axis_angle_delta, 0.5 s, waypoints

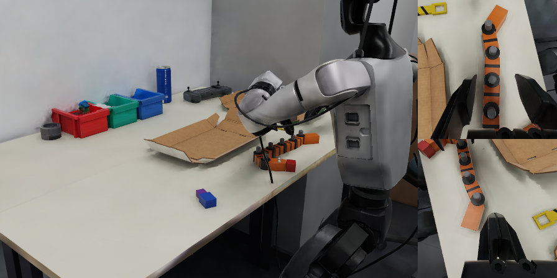R 243 -230 66, 27 68 -69, 92 -39 -2, 0. L 240 -75 69, -11 -63 -77, -99 16 1, 51. Camera -319 966 478, 58 -73 -35, -78 -62 0

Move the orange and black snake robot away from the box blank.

right position: 0.0 0.0 0.0
left position: 0.0 -2.4 -5.4; rotation: 0.32 -0.86 -0.39 0.9; gripper: 5.1
